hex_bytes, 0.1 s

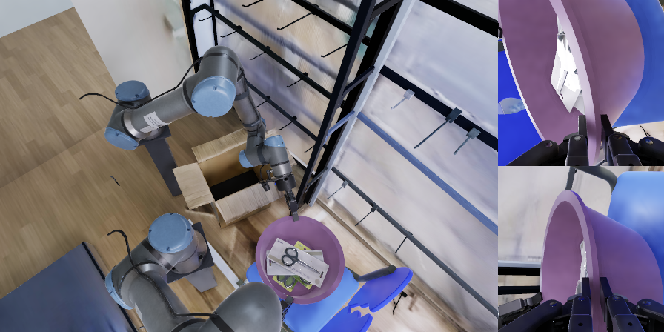R 132 1057 99, 61 40 68, -11 90 -43, 11. L 179 1073 396, 27 52 -81, -1 84 54, 14. Camera 1639, 0 86 50, 100 0 0

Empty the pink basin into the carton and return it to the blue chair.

7EC7CB7E9800800800FF48087DE7D0800800800FF6
